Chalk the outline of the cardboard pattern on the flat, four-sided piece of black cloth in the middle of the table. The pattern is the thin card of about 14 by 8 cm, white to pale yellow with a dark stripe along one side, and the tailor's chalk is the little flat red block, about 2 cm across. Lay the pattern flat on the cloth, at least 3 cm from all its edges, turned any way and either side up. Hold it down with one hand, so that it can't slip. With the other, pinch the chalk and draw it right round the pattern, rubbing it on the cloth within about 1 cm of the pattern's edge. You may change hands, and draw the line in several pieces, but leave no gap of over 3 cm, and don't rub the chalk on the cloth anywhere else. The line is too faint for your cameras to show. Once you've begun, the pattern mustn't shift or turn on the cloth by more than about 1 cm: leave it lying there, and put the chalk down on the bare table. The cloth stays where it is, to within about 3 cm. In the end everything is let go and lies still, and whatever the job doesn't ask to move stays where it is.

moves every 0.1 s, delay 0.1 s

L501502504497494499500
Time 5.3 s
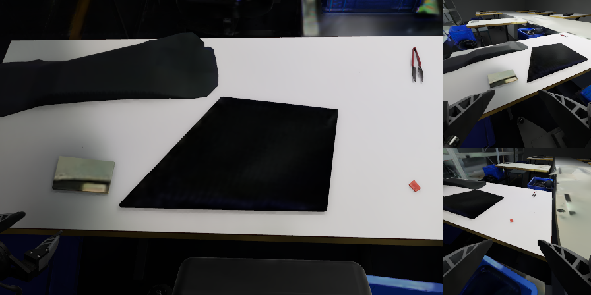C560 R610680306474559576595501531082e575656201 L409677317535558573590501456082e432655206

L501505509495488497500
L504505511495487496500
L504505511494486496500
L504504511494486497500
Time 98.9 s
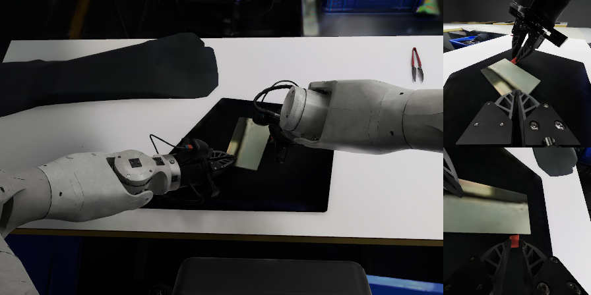C560 R520710380480589541527465590016e578604312 L496711367577549541547501412000e410621299

R495501488 L499504498
R495501488 L499504498
R494500486 L498503498
R495501488 L498503498
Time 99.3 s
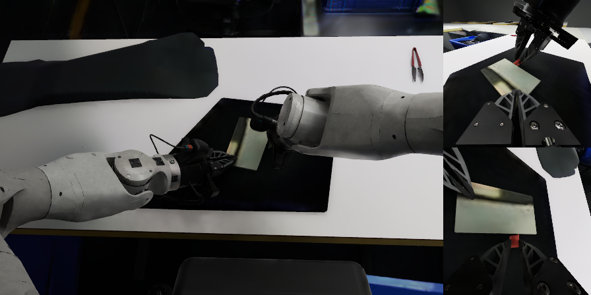C560 R519710375480589541527465590016e579604311 L496711367577549541547501412000e410621299

R495501489 L499504498
R495500487 L499504498
R495501487 L498503498
R497497492 L498503498
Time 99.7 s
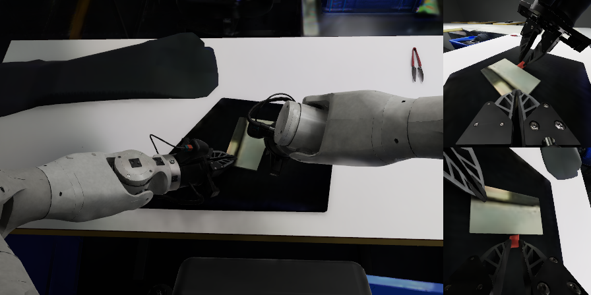C560 R517710372480589541527465590016e580604311 L496711367577549541547501412000e410621299

R498493496 L499504498
R498491499 L499504498
R498489502 L499503498
R498488503 L498503498
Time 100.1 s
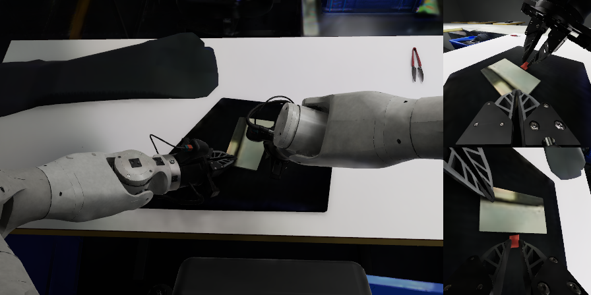C560 R518709370481590539527467590016e581602311 L496711367577549541547501412000e410621299

R498488504 L498504498
R497487504 L499498499
R497485504 L500492500
R497484504 L501487501
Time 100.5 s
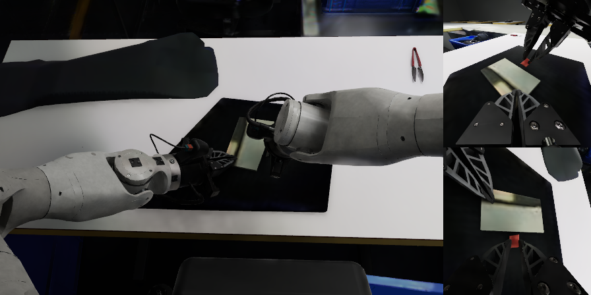C560 R518706370481590539527467590016e582601310 L495710366576551541547500412000e409620299

R498486504 L503486503
R498491504 L503491503
R497494504 L502495502
R497494504 L501496502
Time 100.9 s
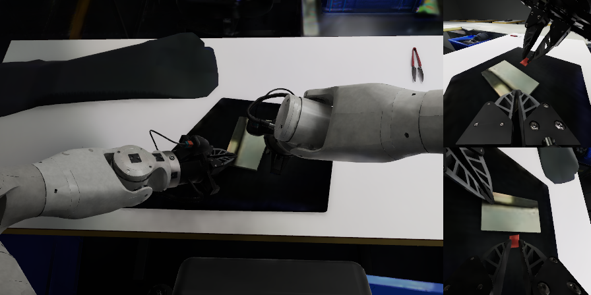C560 R518704370481590539527467590016e582599310 L496708366576551541547500412000e408619299

R497494504 L501496502
R497494504 L501496502
R498496503 L501496502
R499498502 L501497502
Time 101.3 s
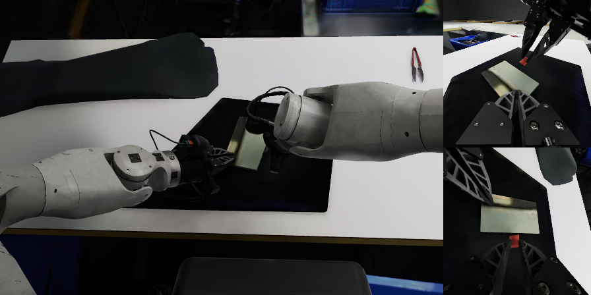C560 R517702371480590539527466590016e582599310 L496707366576550541547500412000e408619299

L500498501
hold
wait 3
R506500498500501502490
R512501497500501504490
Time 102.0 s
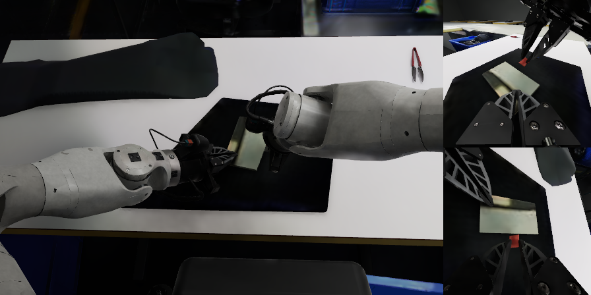C560 R517702371479589540528467590016e584599309 L496707367576550541547500412000e408619299

R516502496499501505490
R516503494499500504490
R516503495499500504490
R515503495499501505490
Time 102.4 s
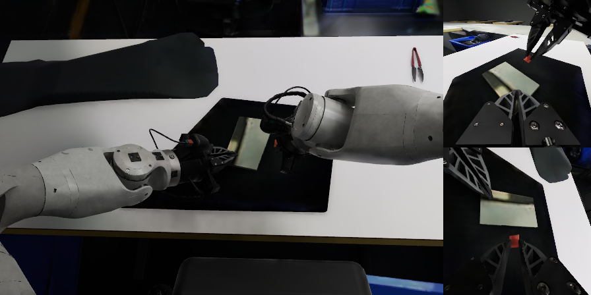C560 R523702369473588539531470590016e590599306 L496707367576550541547500412000e408619299

R515503496499501504490
R515504494499500504490
R515503494499500505490
R517503494498501504490
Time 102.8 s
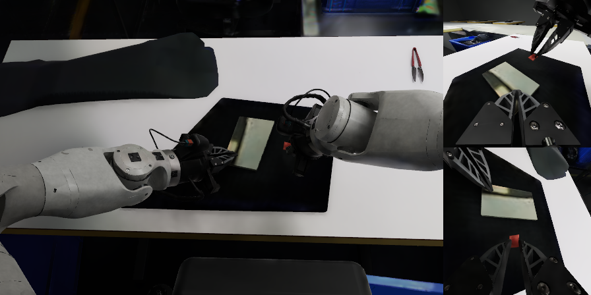C560 R528703368467586538534473590016e596599303 L496707367576550541547500412000e408619299

R516503495498501504490
R515503495499501505490
R516503495499501505490
R515504494499501504490
